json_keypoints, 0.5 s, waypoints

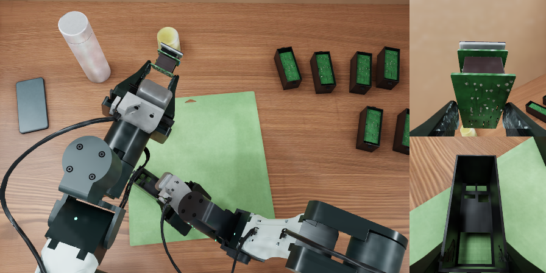R 207 129 33, 46 67 -58, 81 -58 -2, 40. L 325 109 374, 91 -42 5, -39 -88 -28, 34. Camera 45 49 863, 35 -1 -94, -2 -100 1
{"right": {"points": [151.1, 48.7, 103.0, 182.5, 146.1, 33.4, 231.1, 111.1, 32.3]}, "left": {"points": [216.5, 159.6, 367.2, 314.8, 85.6, 366.1, 335.8, 133.1, 381.0]}}

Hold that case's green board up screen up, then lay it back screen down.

{"right": {"points": [148.3, 39.0, 96.5, 175.5, 139.4, 25.2, 237.8, 92.2, 25.3]}, "left": {"points": [205.8, 165.0, 350.2, 307.7, 108.5, 314.2, 324.4, 138.5, 340.0]}}
